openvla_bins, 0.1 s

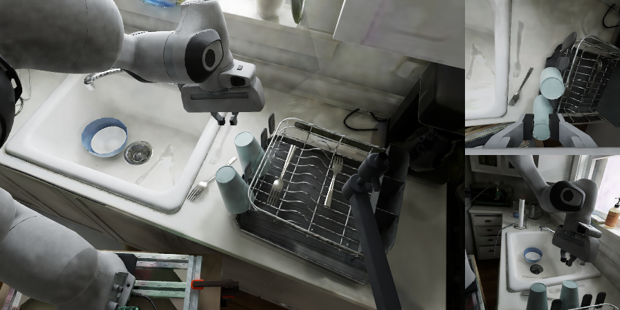R -13 -86 766, 18 75 64, 95 3 -31, 18. Camera 848, 0 -51 -86

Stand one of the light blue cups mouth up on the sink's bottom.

123 127 133 108 128 115 64
